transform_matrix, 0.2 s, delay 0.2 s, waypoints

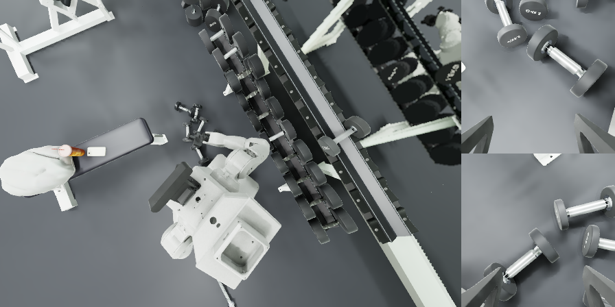R 412 -174 372, 47 35 -81, 48 -87 -9, 71. L 342 56 341, 35 -52 -78, -92 -34 -19, 72. Base. Camera 39 -154 1708, 4 -10 -99, -77 -64 4
right matrix: 0.741 0.479 0.471 0.412 0.345 -0.873 0.346 -0.174 0.577 -0.094 -0.811 0.372; gripper: 0.071
left matrix: 0.165 -0.922 0.349 0.342 -0.788 -0.337 -0.516 0.056 0.594 -0.190 -0.782 0.341; gripper: 0.072
base: 0.000 0.000 0.000

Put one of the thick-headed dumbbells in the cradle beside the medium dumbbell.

right matrix: 0.657 0.675 0.335 0.422 0.577 -0.737 0.352 -0.162 0.485 -0.038 -0.874 0.310; gripper: 0.073
left matrix: -0.026 -0.991 0.134 0.317 -0.888 -0.038 -0.458 0.018 0.459 -0.131 -0.879 0.277
